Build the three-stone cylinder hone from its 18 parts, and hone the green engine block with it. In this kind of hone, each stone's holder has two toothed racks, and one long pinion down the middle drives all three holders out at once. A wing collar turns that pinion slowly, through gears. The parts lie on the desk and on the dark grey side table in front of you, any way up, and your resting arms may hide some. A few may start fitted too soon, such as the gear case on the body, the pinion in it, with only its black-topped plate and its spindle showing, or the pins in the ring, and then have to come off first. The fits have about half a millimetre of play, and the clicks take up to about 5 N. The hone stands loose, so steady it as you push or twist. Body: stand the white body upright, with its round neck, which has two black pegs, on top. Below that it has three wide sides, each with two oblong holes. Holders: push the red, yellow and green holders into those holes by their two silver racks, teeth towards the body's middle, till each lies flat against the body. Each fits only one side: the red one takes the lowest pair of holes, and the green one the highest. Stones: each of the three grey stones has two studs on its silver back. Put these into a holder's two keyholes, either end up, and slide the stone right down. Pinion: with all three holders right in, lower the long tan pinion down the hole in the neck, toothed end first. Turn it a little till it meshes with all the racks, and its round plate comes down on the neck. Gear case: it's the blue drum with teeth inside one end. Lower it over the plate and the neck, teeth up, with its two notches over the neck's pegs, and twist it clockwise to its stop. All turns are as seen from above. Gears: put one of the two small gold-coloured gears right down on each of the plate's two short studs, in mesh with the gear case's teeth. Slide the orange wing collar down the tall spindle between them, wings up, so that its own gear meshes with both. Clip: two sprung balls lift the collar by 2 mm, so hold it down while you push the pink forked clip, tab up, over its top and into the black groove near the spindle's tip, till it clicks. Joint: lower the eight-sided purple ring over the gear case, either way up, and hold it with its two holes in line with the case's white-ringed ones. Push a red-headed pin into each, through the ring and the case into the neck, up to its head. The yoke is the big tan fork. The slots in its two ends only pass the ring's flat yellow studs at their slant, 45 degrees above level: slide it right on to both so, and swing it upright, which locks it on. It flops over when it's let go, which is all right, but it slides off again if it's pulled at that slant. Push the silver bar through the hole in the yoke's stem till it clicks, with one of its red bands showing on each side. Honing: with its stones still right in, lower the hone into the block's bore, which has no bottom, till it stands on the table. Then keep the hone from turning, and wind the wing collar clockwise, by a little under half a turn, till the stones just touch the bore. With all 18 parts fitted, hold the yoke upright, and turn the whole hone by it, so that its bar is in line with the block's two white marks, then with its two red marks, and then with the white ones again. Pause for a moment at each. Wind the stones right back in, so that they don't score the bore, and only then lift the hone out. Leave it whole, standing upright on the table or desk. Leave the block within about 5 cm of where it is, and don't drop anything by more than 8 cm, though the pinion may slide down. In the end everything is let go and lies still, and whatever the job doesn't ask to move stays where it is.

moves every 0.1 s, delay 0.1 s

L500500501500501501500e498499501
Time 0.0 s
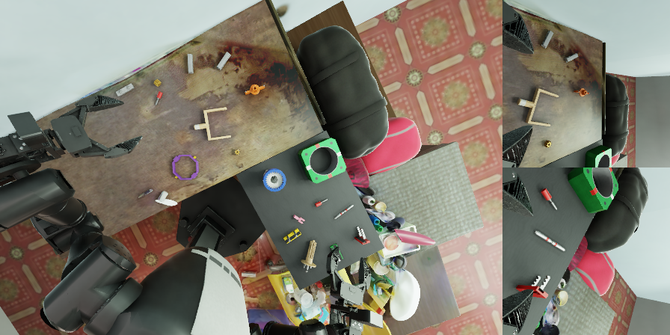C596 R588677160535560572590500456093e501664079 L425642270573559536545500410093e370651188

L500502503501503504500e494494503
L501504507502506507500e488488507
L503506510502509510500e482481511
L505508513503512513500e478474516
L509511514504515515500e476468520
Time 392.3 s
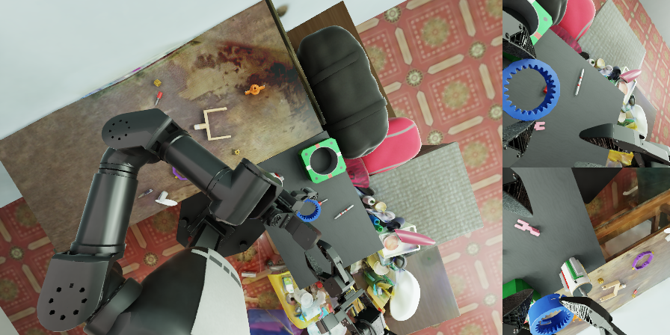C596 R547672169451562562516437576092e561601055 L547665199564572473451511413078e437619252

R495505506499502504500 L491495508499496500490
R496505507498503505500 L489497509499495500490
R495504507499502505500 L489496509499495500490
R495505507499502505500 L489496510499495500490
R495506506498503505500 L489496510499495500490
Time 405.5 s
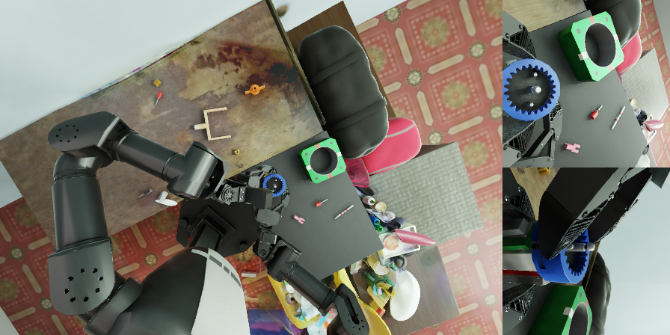C596 R522695221522525594597501477075e567637116 L523682216570571492488500401078e403626249

R500505498 L500503500
R500505498 L500503500
R499505498 L499503500
R499505498 L499504500
R499505498 L499505499
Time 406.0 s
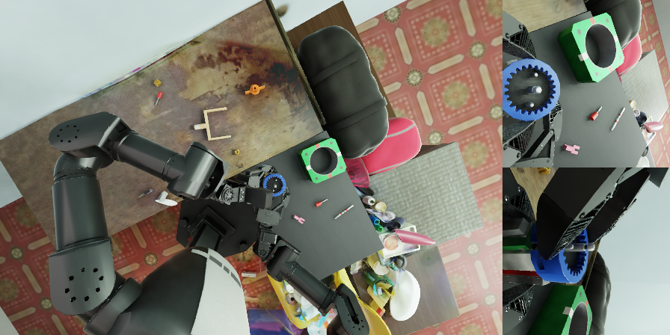C596 R523695221522525594597501477075e567637116 L523682216570571492489500401078e403626249

R499505498 L499506499
R499505498 L498505499
R499505498 L499502500
R499505498 L499502500
R499505498 L498502500
R499505498 L498502500
R499505498 L498502500
R499505498 L499502500
R499505498 L499502500
R499505498 L499502500
R499505498 L499502500
R499505498 L499502500
R499505498
R499505498
R499505498
R499505498 L499502500500504500490
R499505498 L500503500499507500490
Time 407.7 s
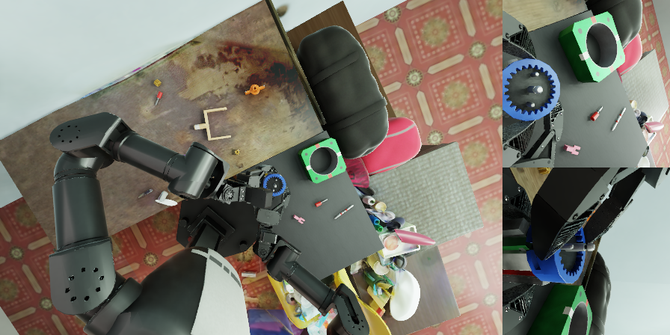C596 R523695221522525594597501477075e567637116 L523683216570571491488500401078e403627249

R499505498 L500503500499510501490
R499505498 L499503499500512501490
R498505498 L499503499500512500490
R498505498 L499503499500512500490
R498505498 L499503500500512501490
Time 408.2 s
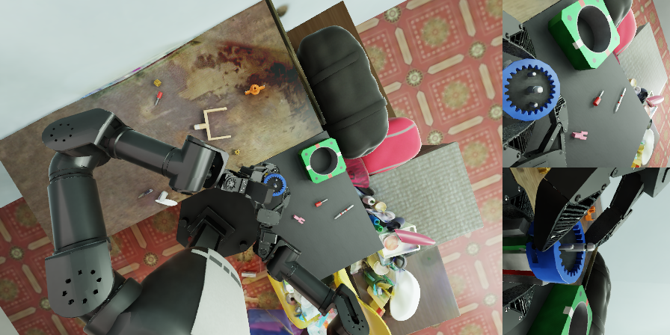C596 R523695221522525594597501477075e567637116 L523684215567570477468499405078e402623250

R498505498 L499503500500512501490
R498505498 L499502499500512501490
R498505498 L499503500500512501490
R498505498 L499503500500513501490
R498505498 L498503500500513500490
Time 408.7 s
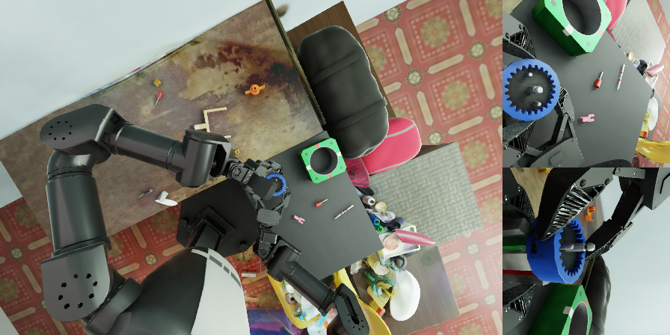C596 R523695221522525594597501477075e567637116 L523684215560570461447499416078e404621252

R498505498 L499503500500511500490
R498505497 L499503500500510501490
R498504497 L499502500501506501490
R498504497
R498504497
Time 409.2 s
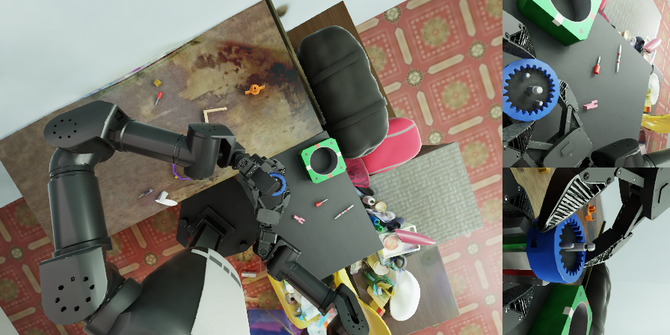C596 R523695222522525594597501477076e567637116 L523684214553570452434499425078e407620253

R499504497
R499504497
R498504497
R498504497
R499504497
R499504497
R498504497
R498504497
R499504497
R499504497
R499502499
R500499500500500500490
R500500500500500500514 L499502500500500500514
R500500500500500500510 L499502500500500500510
R500500500500500500508 L499501500500500501508
R501497501 L502497501
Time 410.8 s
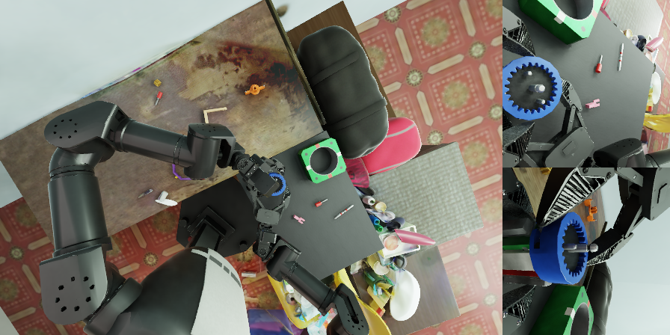C596 R522695221522525594597500477083e567637116 L522685214552571452433498425086e407620253

R501497501 L503496500
R501497501 L502497500
R501498501 L501498500
R499497497 L498496502
R498496492 L496493504
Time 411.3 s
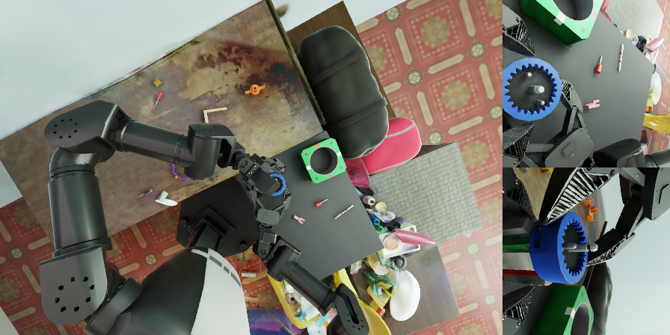C596 R523695221522525594597500477085e567637116 L522684214552571452433498425087e407620253

R497496488 L494491507
R497497486 L494491507
R496498487 L494492506
R497498487 L495493505
R498497486 L496494505
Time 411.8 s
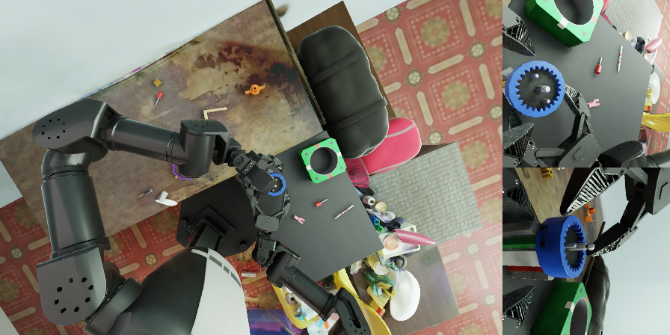C596 R522693216522524594597500477085e568636113 L520681217552571452433498425087e404617253

R498497485500500501500 L496494505
R498497485 L495494504
R498498485 L496495504
R499497485 L496496504501500500500
R500496485499500501500 L495498504502500501500
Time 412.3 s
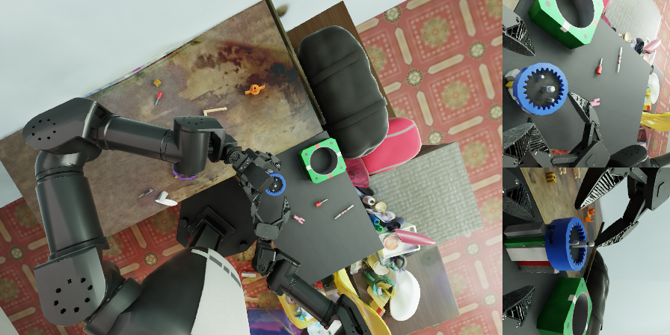C596 R521691209522524594597501477085e569635108 L518678219552571452433498425087e401615253

R500496485 L495499505
R500495486 L495499505502500502500
R501495487e501498483 L495499505
R501495486e500497482 L496498504502501501500
R501495486 L495499505502500502500
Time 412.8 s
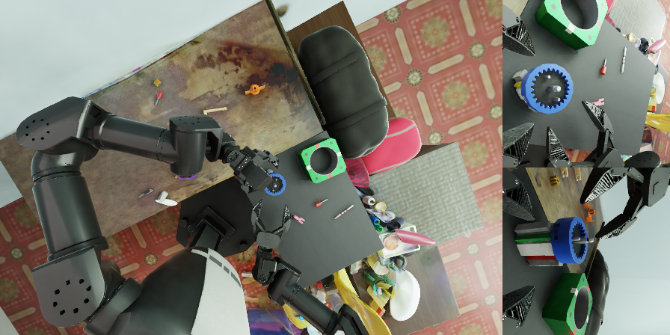C596 R522688202522525594597501477085e570632101 L515677221550573454433499426087e401614253

R499498491 L496500503
R500498491 L494502504502500503500
R500495488 L490503507504501505500
R501494486 L489503509505501505500
R501494487500500499500 L489504508505500505500
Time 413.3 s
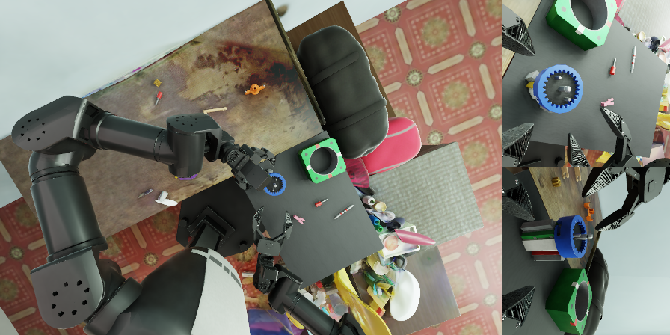C596 R523686196522525594597501477085e571630096 L512678224546578457433499426087e401612254

R501497492 L488505508506500506460
R500499497 L488505508506501506460
L490505508506501506460
L489506508505500507472
L491505505504501505487
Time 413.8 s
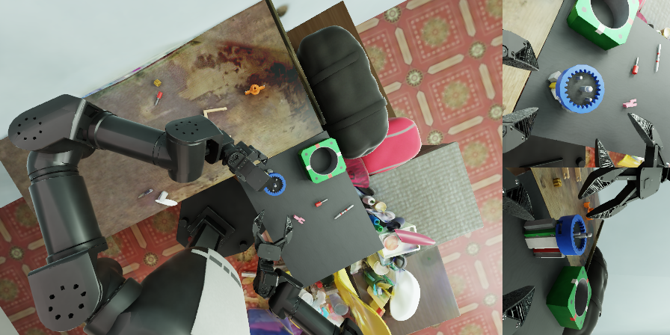C596 R523685193523525594597500477085e571629093 L506680229537586466433499426047e402610255

L491505506505501505494
L489506507506500506500
L490505507506501506500
L489505507505501506500
L491505506504501505500
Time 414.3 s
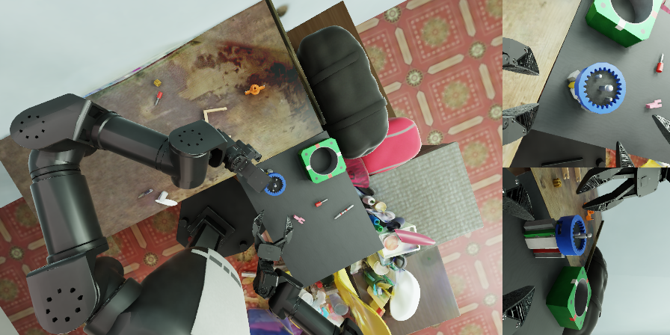C596 R523685193522525594597500477085e571629093 L501683233528593474433500426038e405608256

L491505506505501505500
L489506507506500506500
L489506506505500506500
Re498501495 L490505506505501506500
Re498501495 L491505506505501506500
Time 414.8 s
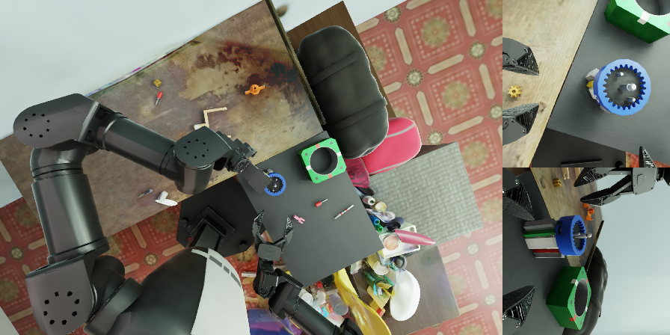C596 R523685193522525594597500477085e571629093 L496685237519597483433500426038e409606256

L494503503503501503500
L494503503502501503500
L493503505503500504500
L493504505503500504500
L494504504503500503500
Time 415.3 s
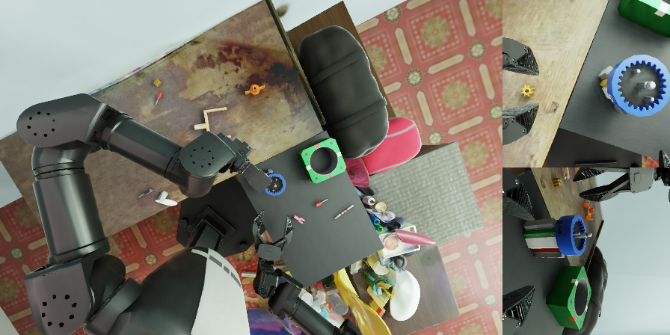C596 R523685193523525594597500477085e571629092 L493687240512599489432500427038e411605257

L494503504503500503500
L495503503503501503500
L495502503502501503500
L495502502502500503500
L496502503502500502500
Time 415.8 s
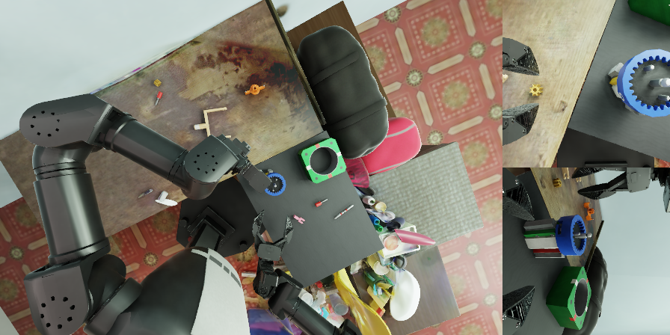C596 R523685193522525594597500477085e571629092 L490688242507600493432499427038e414604257

L497502502502500502500e504491501
L497502502e504491501
L498501504502500501500
L497502503
L497502502502501501500
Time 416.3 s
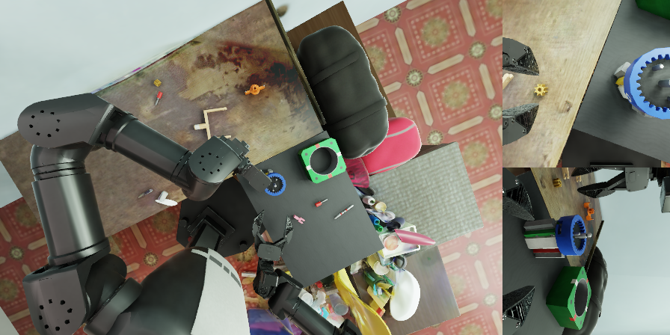C596 R523685193522525594597500477085e571629092 L489689243504600495432499427038e415601258

L498501502
L498501502501500502500
L498501502
L498501502501500501500
L497502502502500501500e504492501
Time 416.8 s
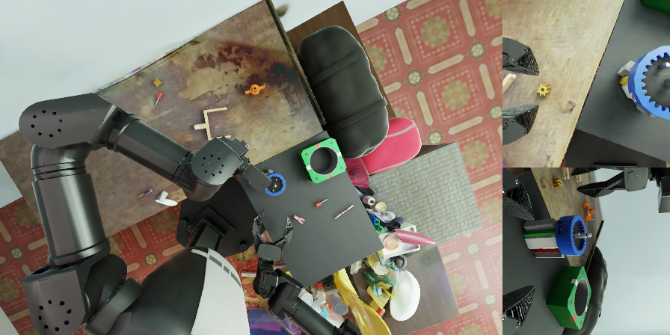C596 R523685193522525594597500477085e571629092 L488689243503600497432500427038e416600258

L497502502e505491501
L498500504502500502500
L498501503
L498501501
L497501502501500501500
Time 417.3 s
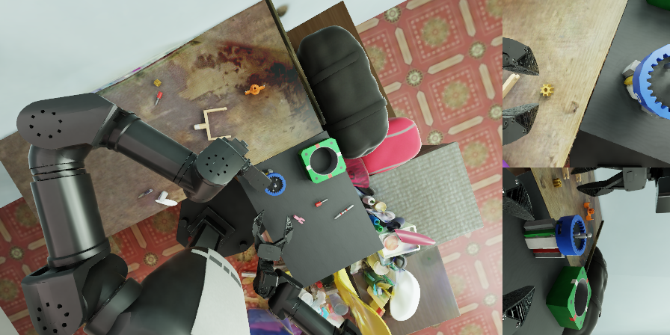C596 R523685193522525594597500477085e571629092 L487690244501600499432500427038e418598258

L498501502
hold
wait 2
L499506500
L499512500
L498516499
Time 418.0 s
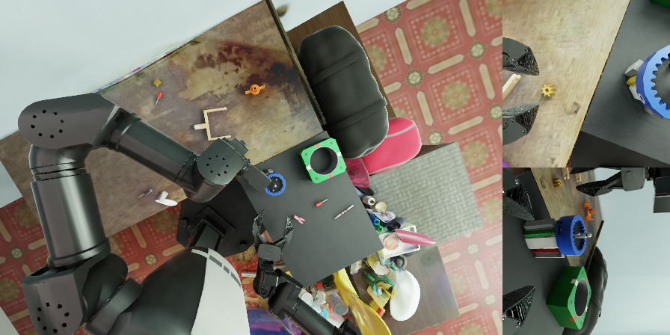C596 R523685193522525594597500477085e571629092 L487691245500600500432500427038e418599258

L498516499
L499515499
L499514499e504501500
L499511499e504498500
L500508501
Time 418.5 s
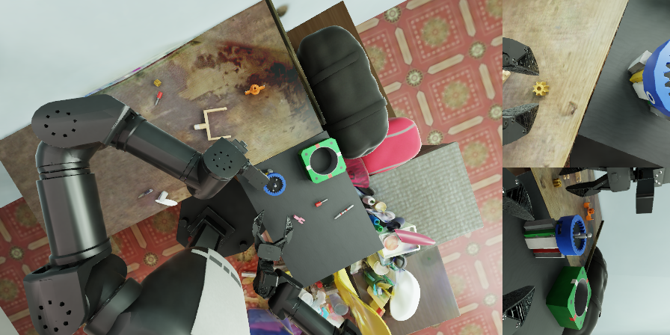C596 R523685193522525594597500477085e571629092 L486698244500600500432500427038e419601258

L500509501
L500510500
L499507500
L500503500500501500463
L500501500500501500463
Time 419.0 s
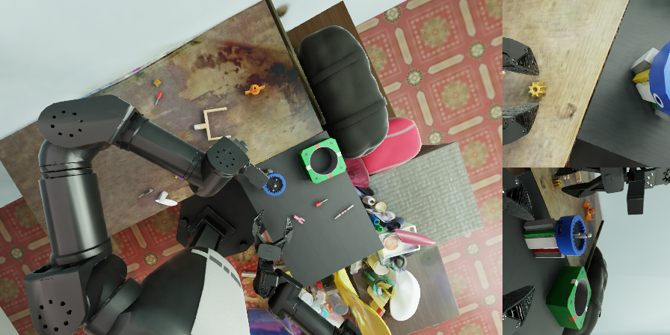C596 R523685193522525594597500477085e571629092 L486702245500600500432500427033e420602258

L499501500500500500473
L500501500500500500481
L500500500500500500481
L500500500500500500481
L500494500
L500488500
L500490500
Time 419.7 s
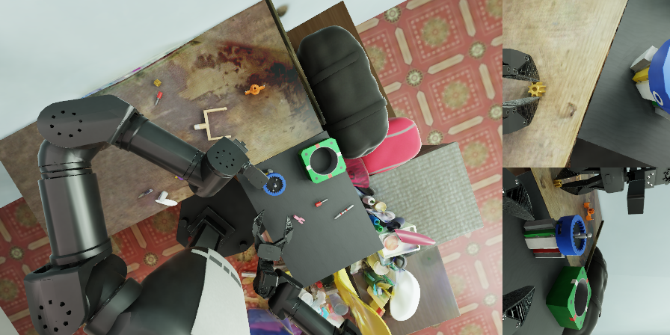C596 R523685193522525594597500477085e571629092 L486701244500600500431500427020e420601258

L501489501
L500486500e501486501
L501484501e501484501
L502490503
L501497501
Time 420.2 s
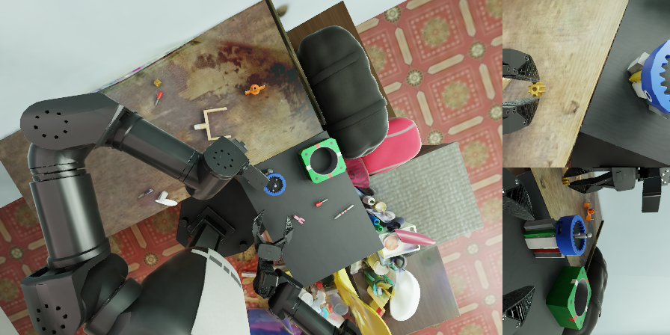C596 R523685193522525594597500477085e571629092 L486695244500600500431500427020e420597258

hold
hold
L504495498499501500490
L507490496499503500490
L510488497500503499490
L510488497500503499490
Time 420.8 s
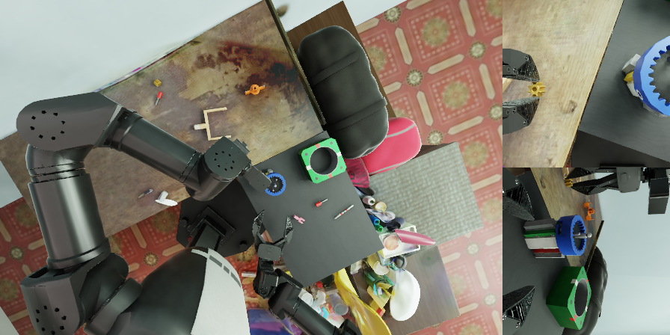C596 R523685193522525594597500477085e571629092 L488692244500600499430499429020e421595258

L508490497500503499490
L509489497500503499490
L509489496499503499490
L510488496500503498490e505486499
L510488497500503499490e506485499
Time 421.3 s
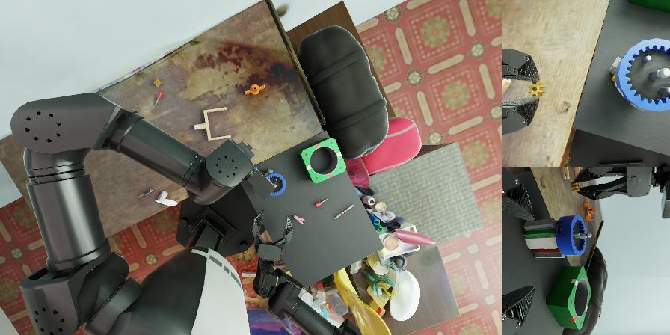C596 R523685193522525594597500477085e571629092 L492687241501600498426499433020e423591258

L510487499500504499490
L509488498500503499490
L508489498500503499490
L509489496500503499490
L510489497500503499490
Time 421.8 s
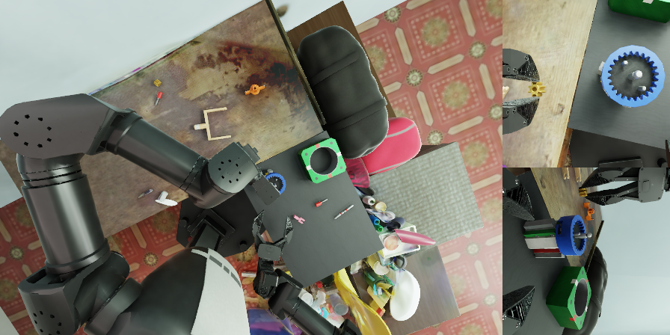C596 R523685193522525594597500477085e571629092 L496682239503600497422500437021e425586258

L511488495500504499490
L511488496500504499490
L511488496500504499490
L511488497500504499490
L511488496500504499490
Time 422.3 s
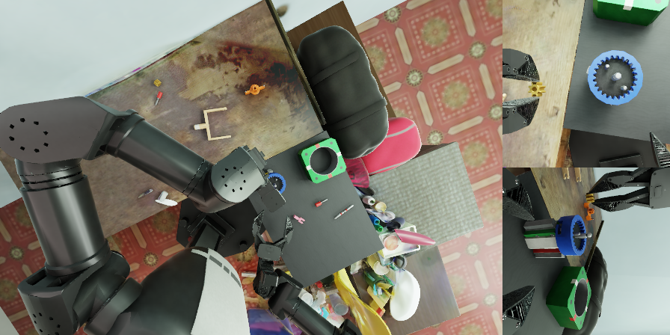C596 R523685193522525594597500477085e571629092 L500677237503600496418501442021e428583257

L508490498
L509491497500503499490
L510490495500505499490
L511489494500505499490
L511490495500505499490
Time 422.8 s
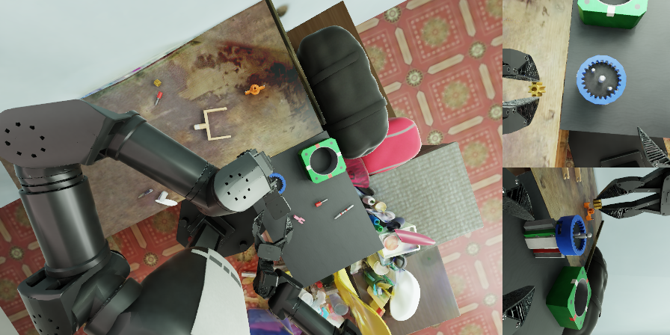C596 R523685193522525594597500477085e571629092 L505672234504600496414501448021e430580256

L512490495500505499490
L511490495500505500490
L510490495500504500490
L511492495500505499490
L512493493501507499490
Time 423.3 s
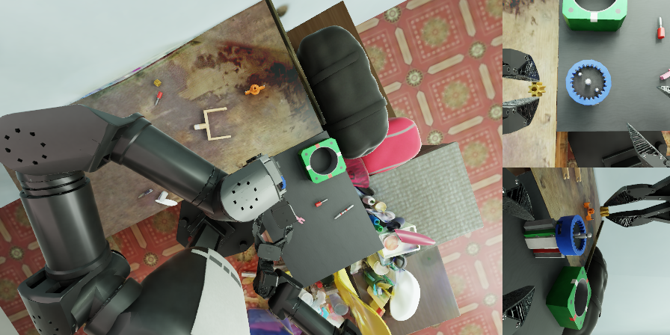C596 R523685193522525594597500477085e571629092 L510668231504600495410501456021e434577255

L511494492501508500490
L511495491501508501490
L510496493501507501490
L507497496500504500490
L506500497500504500490
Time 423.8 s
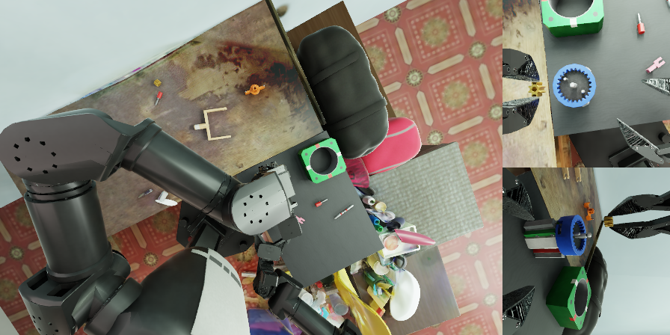C596 R523685193522525594597500477085e571629092 L515665227503600495405501468021e439575253

L507502495501506501490
L506503494501506501490
L506502494501505501490
L505502495501505501490
L505502495501505501490
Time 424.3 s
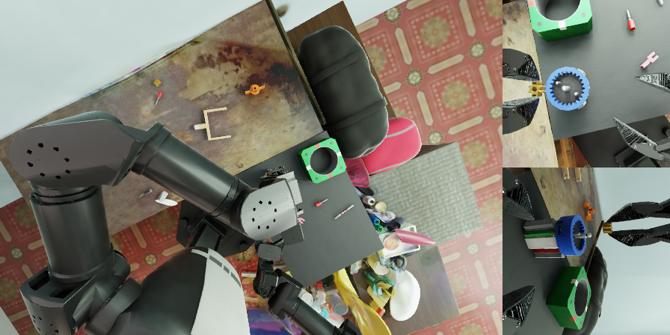C596 R523685193522525594597500477085e571629092 L518666225502600496403501477021e442574252

L503502498
L502503499500502501490
L502504498500502501490
L502504497501503501490
L502504497
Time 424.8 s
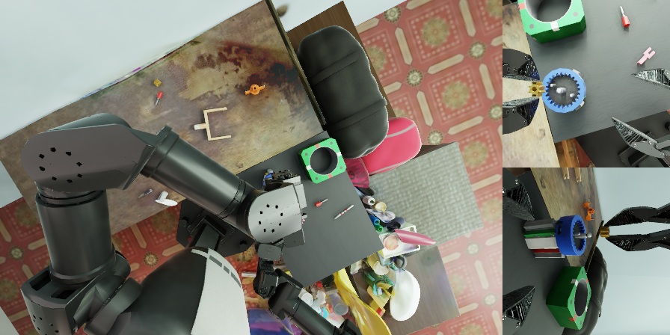C596 R523685193522525594597500477085e571629092 L520667223500600497402500482021e445574251

L502504498500502500490
L502504499500502500490
L502503499
L502503499501502500490
L502503499
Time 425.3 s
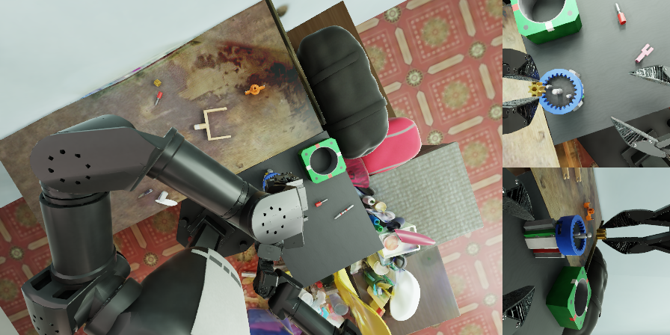C596 R523685193522525594597500477085e571629092 L521668222500600498401500486021e447575251

L501502498
L501502499500501501490
L501502499
L501503500
L500503500
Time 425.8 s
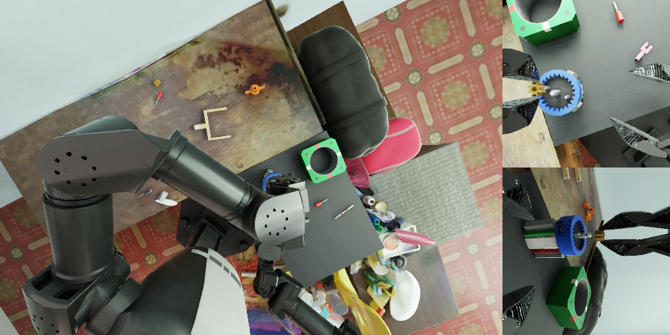C596 R523685193522525594597500477085e571629092 L521669221499600498401499488021e448575250

L500503500
L500503500
L501504500
L501504500
L500503500
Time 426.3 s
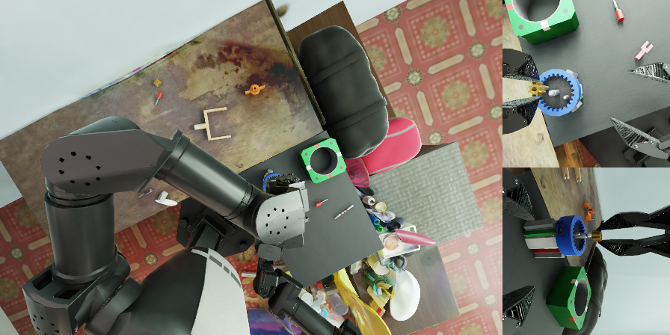C596 R523685193522525594597500477085e571629092 L521671221499600498401499488021e448575250

hold
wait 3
L501503500
L501506500
L501505500
L500505501
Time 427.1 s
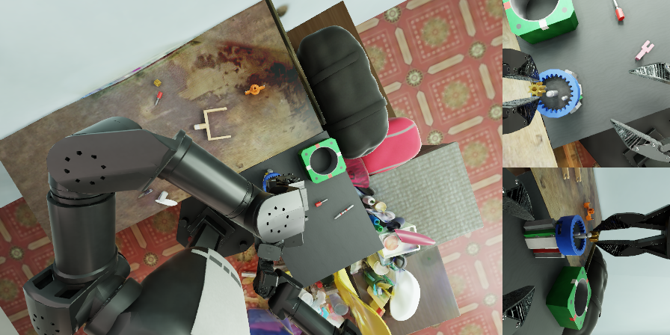C596 R523685193522525594597500477085e571629092 L521672221499600498401499488021e449576250

L501505501
L500504500
L501503500
L501503500
L500503500
